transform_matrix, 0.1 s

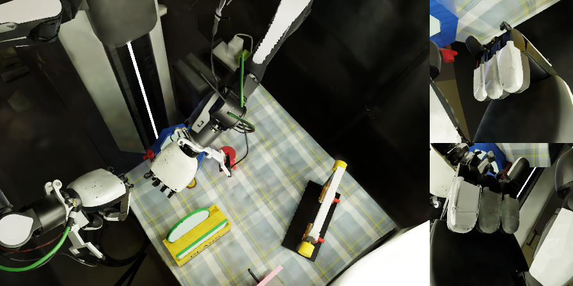R 319 -296 115, -35 -8 -93, 9 -99 5, 34, tips 45 102 68, 46 42 74, 24 75 6, 38 73 -9, 50 73 -26. L 284 -111 55, -71 -9 -69, 28 -95 -16, 34, tips 38 -102 73, 39 -42 75, 23 -73 11, 38 -72 -3, 48 -73 -18. Camera 631 -245 924, -34 26 -90, 61 79 0
right matrix: 0.932 0.088 -0.351 0.319 0.063 -0.995 -0.081 -0.296 -0.356 0.054 -0.933 0.115; gripper: 0.034; thumb: 0.045 0.102 0.068; index: 0.046 0.042 0.074; middle: 0.024 0.075 0.006; ring: 0.038 0.073 -0.009; little: 0.050 0.073 -0.026
left matrix: 0.641 0.280 -0.715 0.284 0.312 -0.946 -0.091 -0.111 -0.701 -0.164 -0.694 0.055; gripper: 0.034; thumb: 0.038 -0.102 0.073; index: 0.039 -0.042 0.075; middle: 0.023 -0.073 0.011; ring: 0.038 -0.072 -0.003; little: 0.048 -0.073 -0.018

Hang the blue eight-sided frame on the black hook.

right matrix: 0.933 0.088 -0.349 0.319 0.064 -0.995 -0.082 -0.296 -0.355 0.054 -0.933 0.115; gripper: 0.040; thumb: 0.045 0.101 0.068
left matrix: 0.638 0.285 -0.715 0.284 0.316 -0.944 -0.094 -0.109 -0.702 -0.166 -0.692 0.035; gripper: 0.032
